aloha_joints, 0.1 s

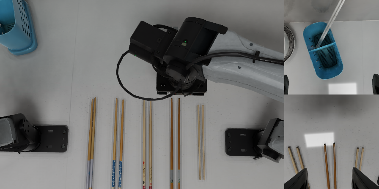R joints 62 93 73 -73 0 63, 128 -74 105, -3 -6 -100, -3 -100 6, 51. L joints 12 78 98 -84 6 12, 278 352 294, 45 -2 -89, -2 -100 1, 98. Camera -2 6 712, 18 1 -98, 2 -100 -1
[0.214, 1.360, 1.708, -1.467, 0.112, 0.209, 1.00, 1.077, 1.629, 1.267, -1.277, 0.003, 1.106, 0.52]

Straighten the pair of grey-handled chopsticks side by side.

[0.214, 1.360, 1.708, -1.467, 0.112, 0.209, 1.00, 0.968, 1.554, 1.225, -1.249, -0.009, 0.963, 0.53]
